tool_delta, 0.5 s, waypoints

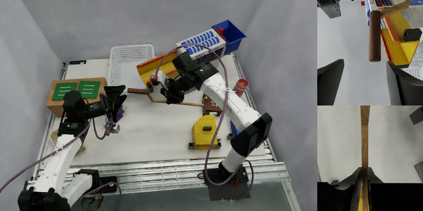R 34 692 433, -64 77 5, 7 0 100, 9. L -147 617 421, 93 7 37, -8 100 2, 65. Camera 932, -1 86 51, 100 1 0

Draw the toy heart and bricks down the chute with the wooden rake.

R501501500500500500491 L504514517500501498501
